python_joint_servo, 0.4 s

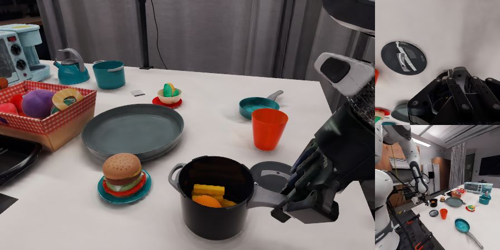R joints 40 20 -11 -144 -120 170 149, 370 224 62, 41 -1 -91, -1 100 -1, 24. Camera 387 499 339, 37 -78 -50, -91 -41 -2
arm.servo_j([0.703, 0.344, -0.197, -2.505, -2.098, 2.973, 2.598])
arm.gripper.move(0.024)

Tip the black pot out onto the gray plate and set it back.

arm.servo_j([0.710, 0.343, -0.206, -2.508, -2.066, 2.984, 2.568])
arm.gripper.move(0.000)
